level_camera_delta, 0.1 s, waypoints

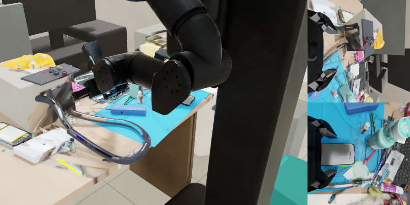R 81 612 1133, -26 95 16, 48 -2 88, 99. L -218 493 918, -50 61 61, 77 0 64, 107. Camera 626, 0 50 87, 100 0 0

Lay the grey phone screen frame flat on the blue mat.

R501501500500500500499
